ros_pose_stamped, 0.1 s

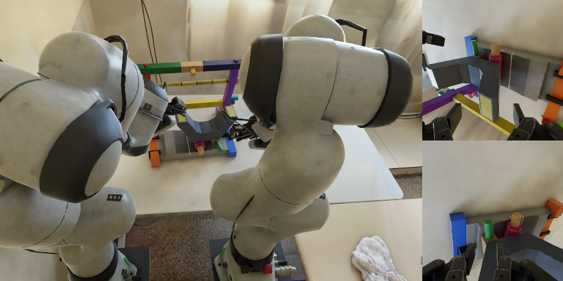R 385 -227 143, 35 46 -82, -20 89 41, 33. L 411 -15 221, 42 -48 -77, -7 83 -55, 72. Camera -317 -1 922, 66 -13 -74, -12 -99 7
right_pose: {position: {x: 0.3855, y: -0.2267, z: 0.1432}, orientation: {x: -0.059, y: 0.951, z: 0.228, w: 0.199}}
right_gripper: {position: 0.0328}
left_pose: {position: {x: 0.4106, y: -0.0153, z: 0.2209}, orientation: {x: -0.094, y: 0.937, z: -0.274, w: 0.197}}
left_gripper: {position: 0.0716}

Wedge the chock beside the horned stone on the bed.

right_pose: {position: {x: 0.3856, y: -0.2266, z: 0.1404}, orientation: {x: -0.061, y: 0.951, z: 0.227, w: 0.198}}
right_gripper: {position: 0.0323}
left_pose: {position: {x: 0.4115, y: -0.0147, z: 0.2207}, orientation: {x: -0.095, y: 0.937, z: -0.273, w: 0.198}}
left_gripper: {position: 0.0723}
